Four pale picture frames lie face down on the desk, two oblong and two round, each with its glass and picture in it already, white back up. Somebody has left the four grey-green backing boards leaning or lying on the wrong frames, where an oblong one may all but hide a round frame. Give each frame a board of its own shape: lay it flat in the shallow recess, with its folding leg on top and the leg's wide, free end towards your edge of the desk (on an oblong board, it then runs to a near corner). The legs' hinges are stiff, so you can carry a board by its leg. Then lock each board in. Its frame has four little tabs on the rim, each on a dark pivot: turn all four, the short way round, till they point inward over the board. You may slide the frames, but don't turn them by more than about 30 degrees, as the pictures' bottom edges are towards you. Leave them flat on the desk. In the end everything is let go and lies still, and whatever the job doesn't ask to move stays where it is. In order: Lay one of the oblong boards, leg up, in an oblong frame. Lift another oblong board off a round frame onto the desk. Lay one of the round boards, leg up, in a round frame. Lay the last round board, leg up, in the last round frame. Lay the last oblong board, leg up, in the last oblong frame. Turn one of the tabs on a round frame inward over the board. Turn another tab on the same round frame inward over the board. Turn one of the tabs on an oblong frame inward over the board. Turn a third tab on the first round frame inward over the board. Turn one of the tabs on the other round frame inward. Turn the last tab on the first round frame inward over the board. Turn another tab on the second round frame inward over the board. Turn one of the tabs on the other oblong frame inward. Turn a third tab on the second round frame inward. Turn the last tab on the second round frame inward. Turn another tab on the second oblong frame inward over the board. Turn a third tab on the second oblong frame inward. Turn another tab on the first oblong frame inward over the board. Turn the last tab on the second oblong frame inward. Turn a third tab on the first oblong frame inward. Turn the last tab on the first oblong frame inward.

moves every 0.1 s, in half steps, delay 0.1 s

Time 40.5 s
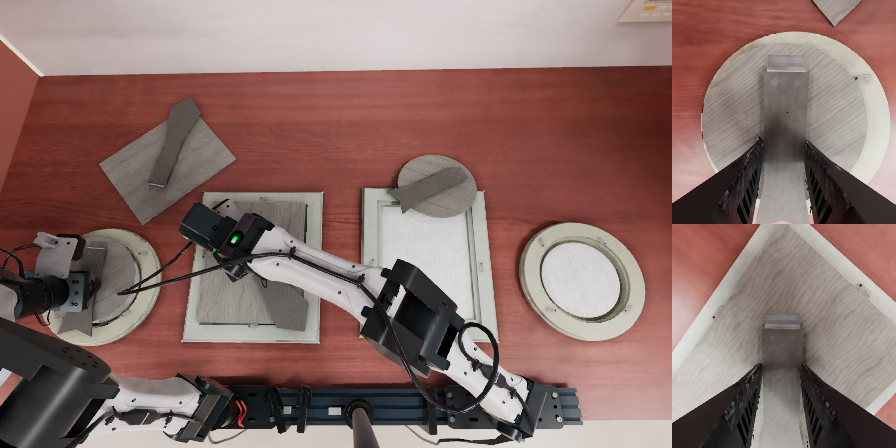C570 R453692310480594527581500559040 L377691293497594535600506494040

L501508497
L500504500
hold
hold
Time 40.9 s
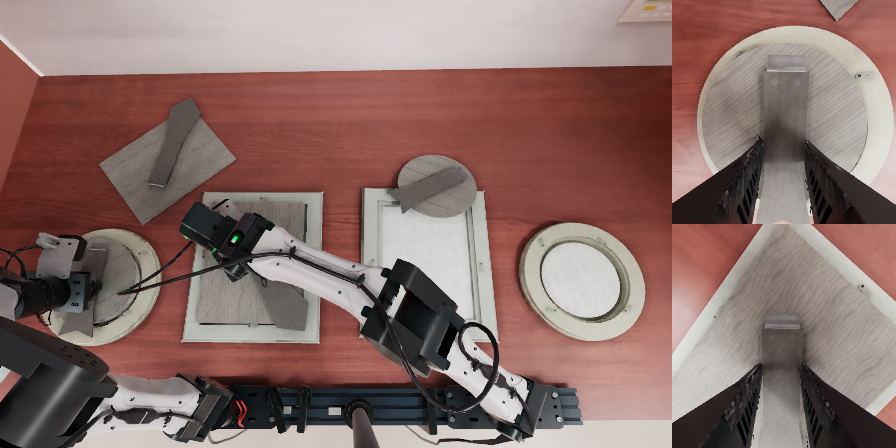C570 R453692310480594526580501560040 L377692293497594533600505494040

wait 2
R499502503 L498498497
R498502504 L496498493502500499490
R498504504 L496500493
R498506504 L498502497501502497490
R499508503 L500504496
R501510502 L500504496500502496490
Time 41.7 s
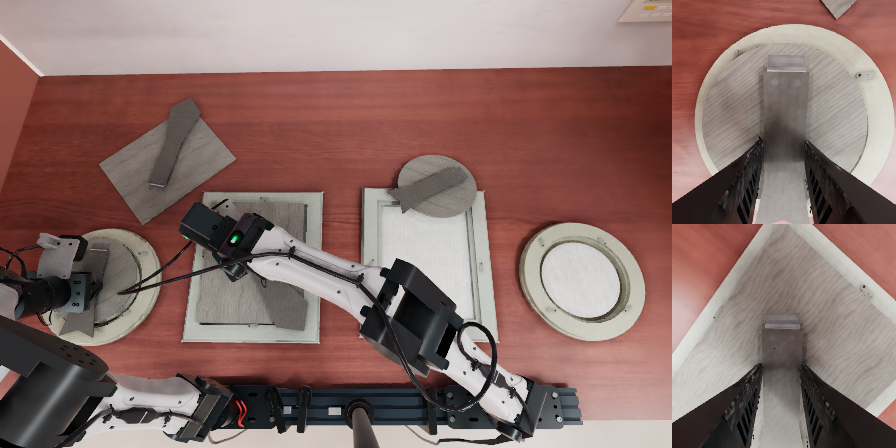C570 R452692310480594526580501560040 L377692293498594533600504494040

R503512501498500497490 L500504496
R506518499 L498506497
R508518498497500495490 L496506498501502497490
R508514498 L498506497
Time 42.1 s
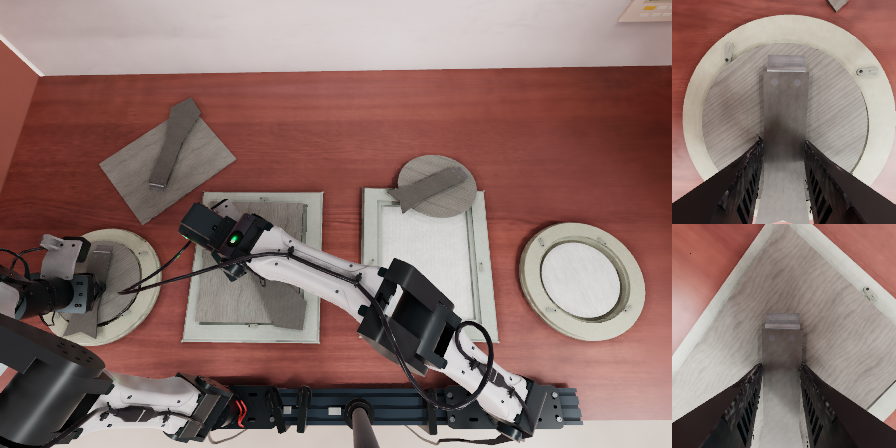C570 R452694310479594526580501560040 L378694293500595532600502494040

R509508499 L498504497
R509508499 L496500498502502499490
R513508499 L498500497
R518508496
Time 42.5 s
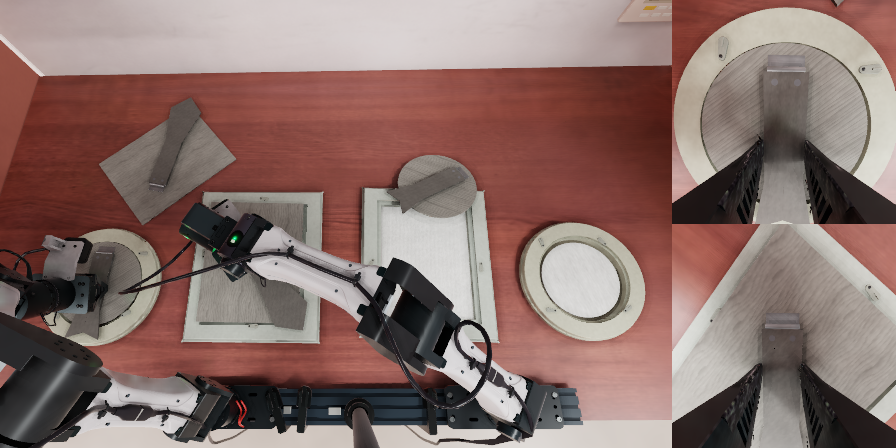C570 R452694310479594526580501559040 L378695292501595531600501494040

R522510494 L501498495
R524508490 L503498493
R522504486499498494490 L504498491
R521506480499498494490 L507498489
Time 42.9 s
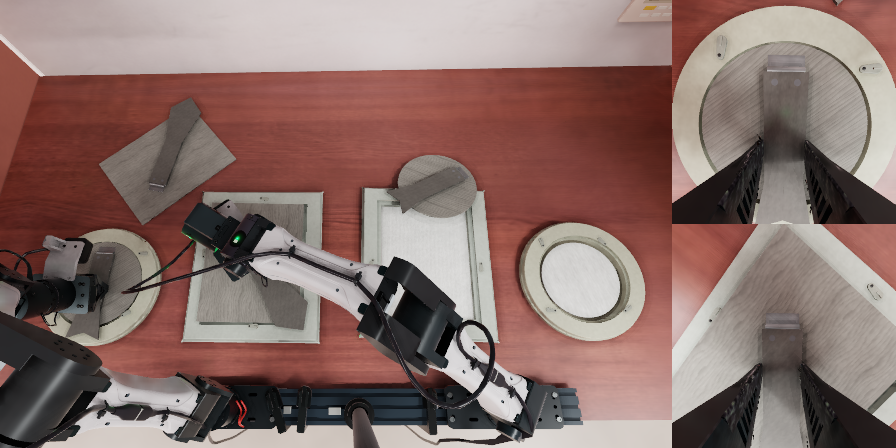C570 R452695310478594526580502560040 L378695292501595531600501494040

R519504481499500494490 L507498489
R518504484499500494490 L506498491
R519504486499500494490 L506498491
R521504488499502494490 L505498490
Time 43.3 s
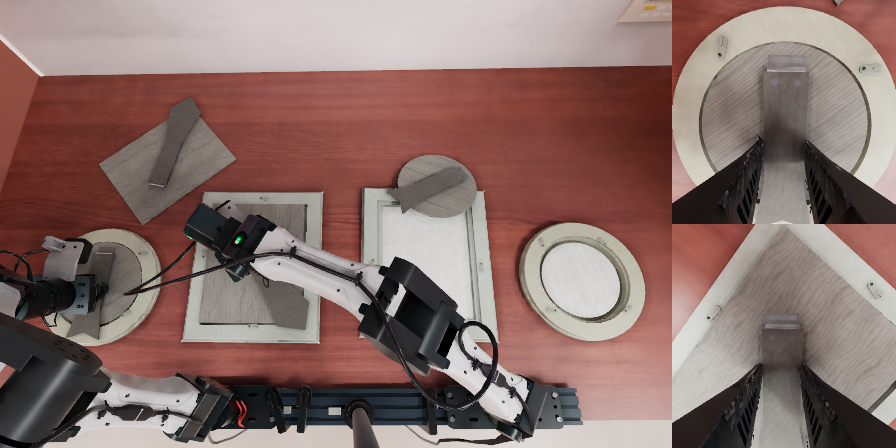C570 R453695310478594526580502560040 L378695292501595532600501494040

R519504489499502494490 L506498491
R518504487499502494490 L503498493
R514502489
R510500489
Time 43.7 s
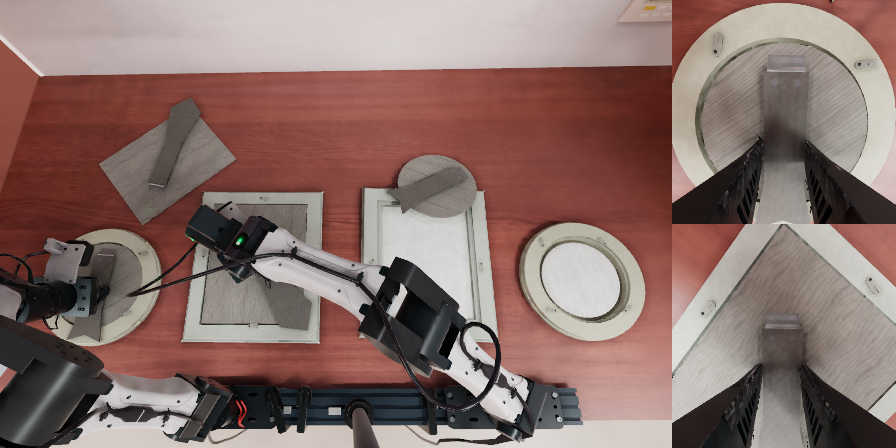C570 R454695310480594526580500560040 L379695291502595532600500493040

R506498491
R503498493
R500498496
R500498496
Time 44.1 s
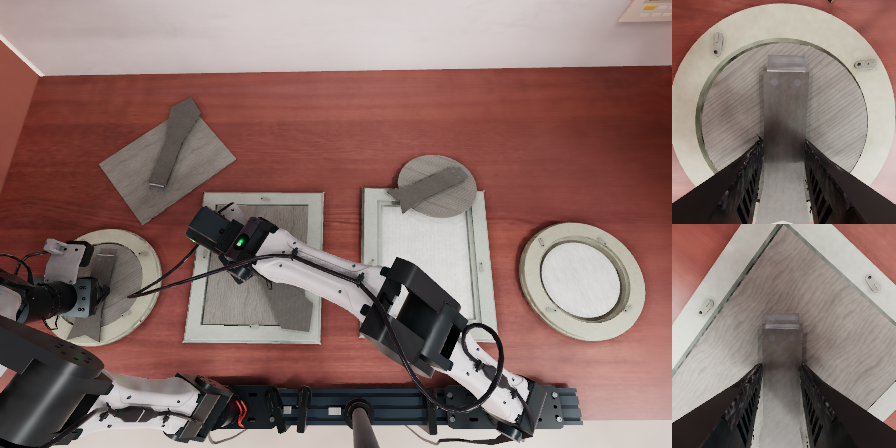C570 R455695309481595526580500560040 L379695291502595532600501493040

hold
hold
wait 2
R500496500498500501528 L498498501500498500528
R500496500498500501528 L498496501500498500528
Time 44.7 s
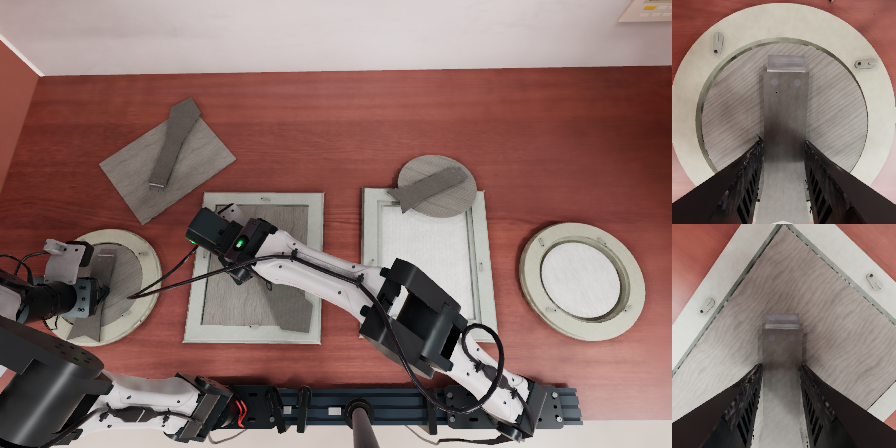C570 R455695309481595526580500560041 L379695291502595532600501493041

R498492501501500502523 L497492502501498502523
R491490505 L495490503
R491484505503498505500 L494484506503500505500
R490480506503498505500 L492482507504500507500
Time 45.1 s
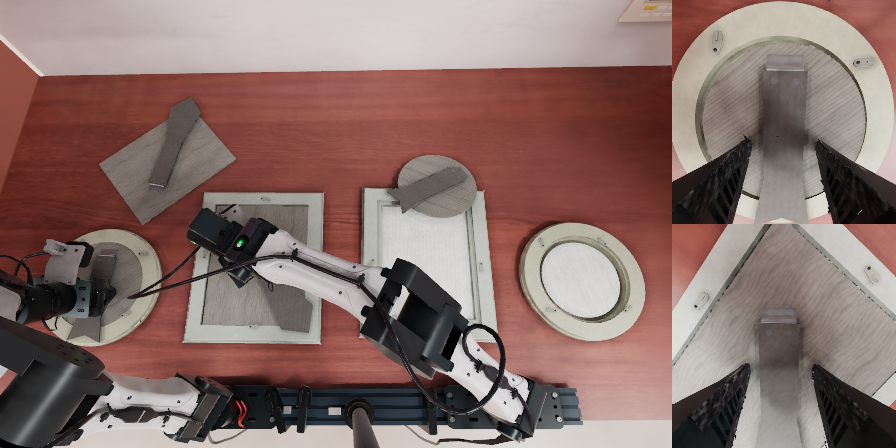C570 R456695308483595525581499559066 L379695291502595532600500493066

R490466506503498505500 L494470506503500505500
R490454506504498507500 L496464505
R491430512505502509500 L502460534
R492410521506506510500 L502454564503502505500
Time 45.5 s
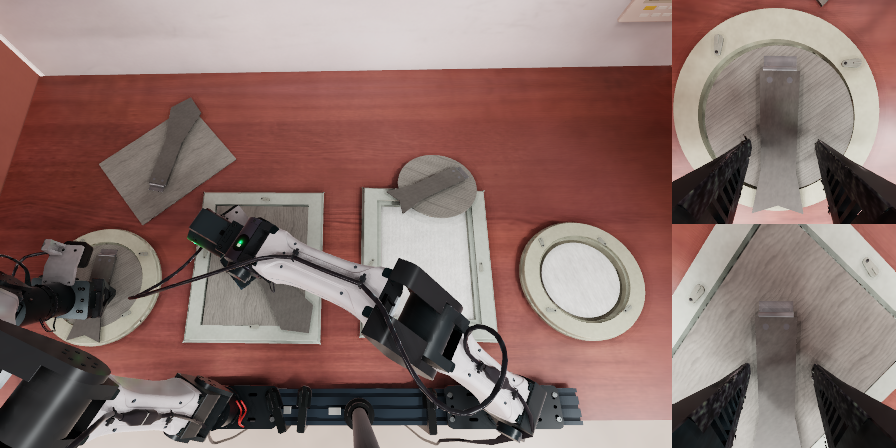C570 R458695307485596524581498559066 L381692290502595531600500493066

R486420523507504512500 L496460563504502507500
R496434533508512514500 L501472572505500504500
R520456537507520508500 L507484577
R536466539505528504500 L513488595503498501500
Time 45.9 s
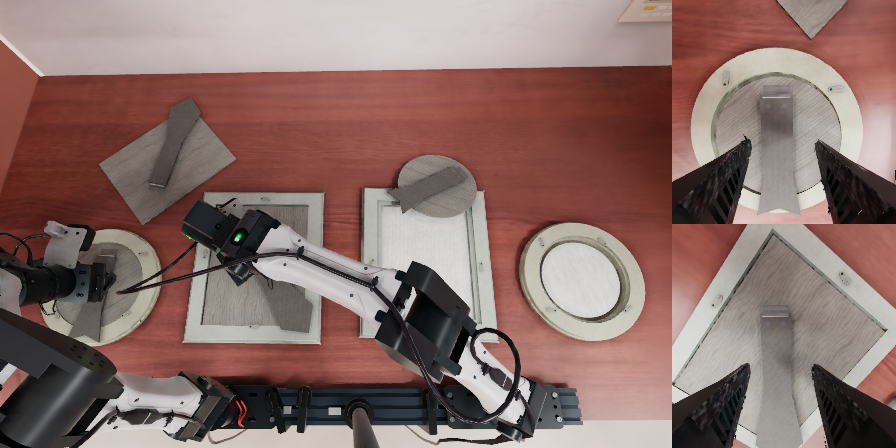C570 R458686307484596525583499556066 L382688298501595532599502489066

R535474538507524503500 L509496572
R541482541505526501500 L506502571
R547488539506530499500 L507500580501494497500
R558488545506534499500 L514500599502498499500
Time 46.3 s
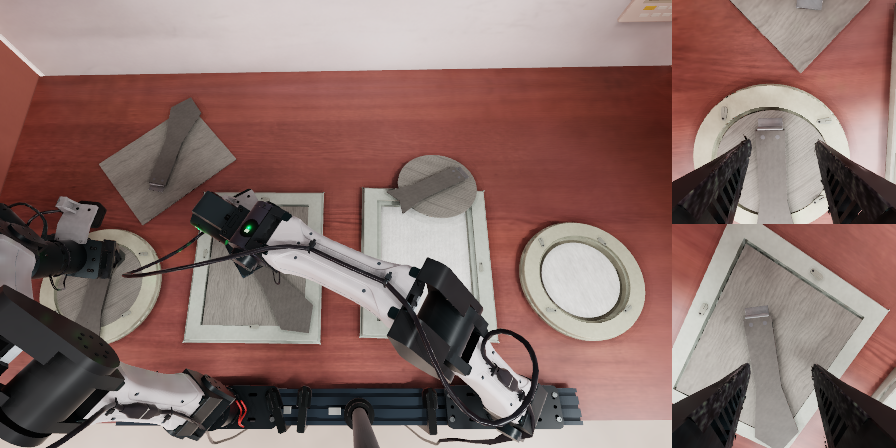C570 R464684310487596526589499546066 L385687308502595532599502487066

R546486540506526499500 L509500576
R546484540507528500500 L511502573
R550486540506530499500 L512502582499496498500
R560488541506534499500 L519502596
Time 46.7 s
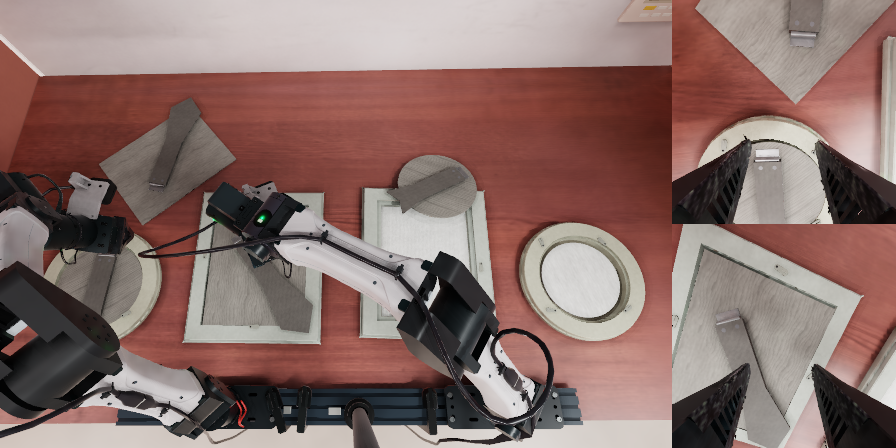C570 R471684313493596527594498533066 L388686320502595532599503486066

R544488539506526499500 L514504573
R547488539506526499500 L513504572501496497500
R549488538506528499500 L516504579
R561488543506532499500 L521504597501498497500
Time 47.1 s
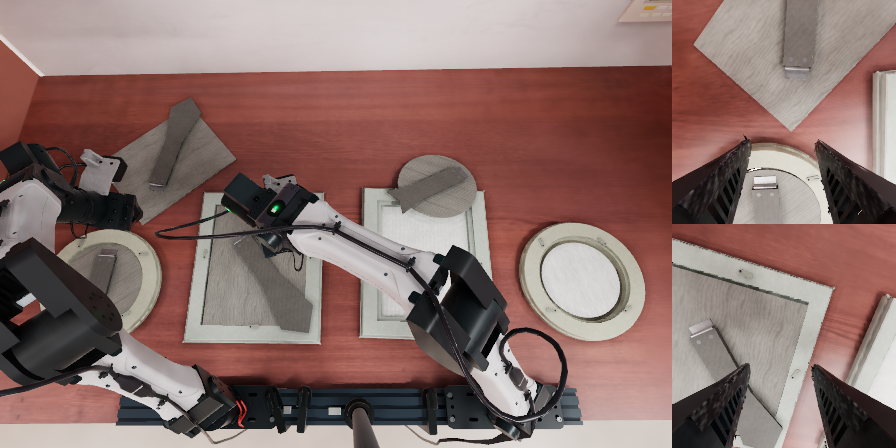C570 R478684316498596527598497520066 L391686331503595532599502484066

R546486537506526499500 L520506572
R551486537505528497500 L517506574
R555488537505530497500 L518506580499496498500
R561488543505534497500 L521506592
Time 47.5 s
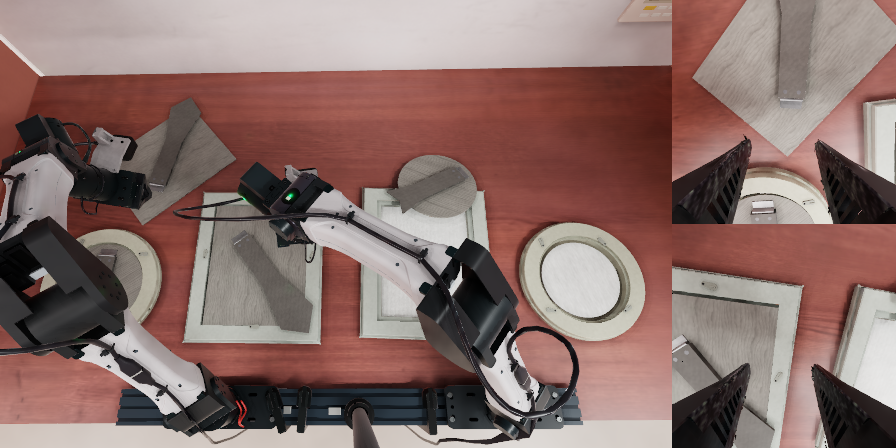C570 R486684319503597526600495506066 L394686341504595532598501483066

R574488549505540497500 L528510593499500498500
R582488551505544497500 L527510594
R564490540505534497500 L519510573
R565488542505536497500 L520510572501498497500
